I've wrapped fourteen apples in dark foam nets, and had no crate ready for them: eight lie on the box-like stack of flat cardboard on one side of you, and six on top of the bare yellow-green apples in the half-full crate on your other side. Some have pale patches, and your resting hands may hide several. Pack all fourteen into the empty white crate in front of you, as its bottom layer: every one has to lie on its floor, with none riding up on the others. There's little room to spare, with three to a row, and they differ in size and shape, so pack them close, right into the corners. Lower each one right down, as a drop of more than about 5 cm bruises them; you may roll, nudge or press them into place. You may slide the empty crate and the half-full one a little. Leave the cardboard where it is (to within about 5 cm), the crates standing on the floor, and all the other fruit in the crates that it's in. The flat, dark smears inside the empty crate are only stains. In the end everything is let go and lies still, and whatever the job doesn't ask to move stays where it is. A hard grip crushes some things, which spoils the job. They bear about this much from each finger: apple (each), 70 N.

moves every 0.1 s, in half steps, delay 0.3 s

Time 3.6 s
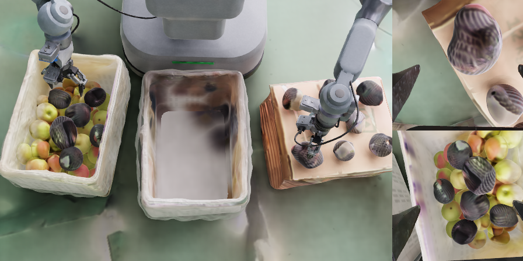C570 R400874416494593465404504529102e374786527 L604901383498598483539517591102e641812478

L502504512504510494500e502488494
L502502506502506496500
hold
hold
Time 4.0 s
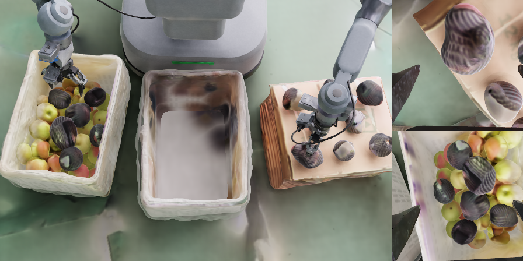C570 R400874416494593465404504529102e374786527 L605901384501599485545513588102e641812477

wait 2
L498502500
L498506500
L498510498
L498514498
L498514500
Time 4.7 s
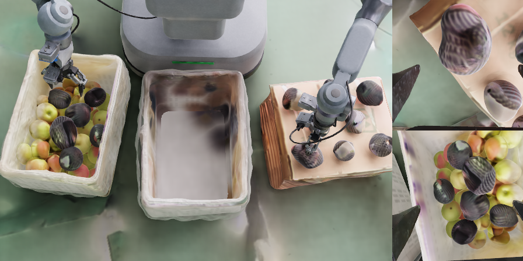C570 R400874416494593465404504529102e374786527 L605902385502599485547512588102e641811477

L500510500
L500512500
L502514500
L500516500e500496494
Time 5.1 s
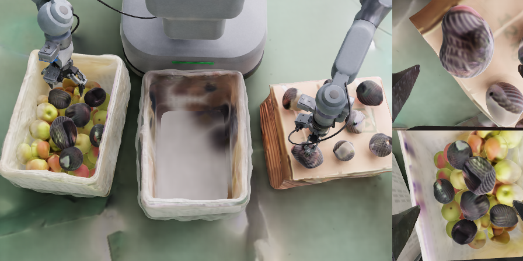C570 R400874416494593465404504529102e374786527 L604903385502599485547512587102e640812476

L500512500e500494494
L502508500
L502510498
L502512498
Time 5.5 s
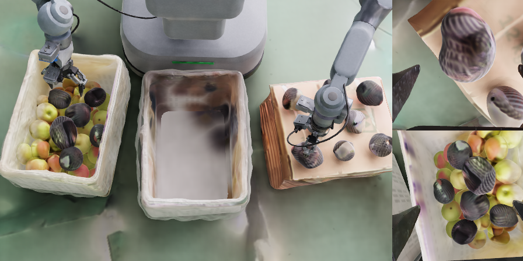C570 R400874416494593465404504529102e374786527 L604906384502599485547512587102e640813476

L500510500
L502512500
L500514500
L500516500
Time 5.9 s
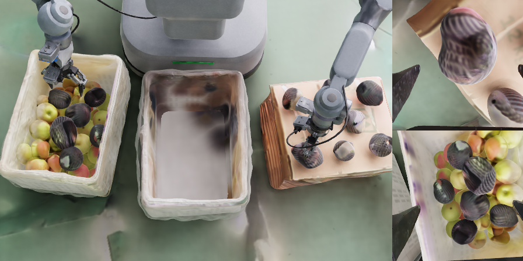C570 R400874416494593465404504529102e374786527 L604907384502599485547512587102e640813475

L500510500
L502510500
L502512498
L502516500
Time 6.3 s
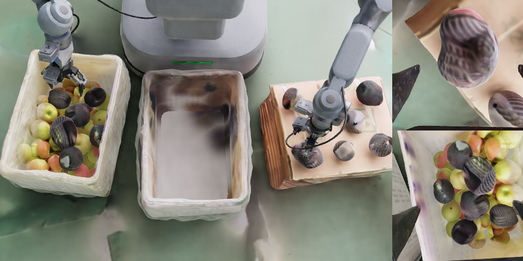C570 R400874416494593465404504529102e374786527 L604909384502599485547512587102e640814475

L500512500
L502512500
L502514500e500496492
L502516500e500496492
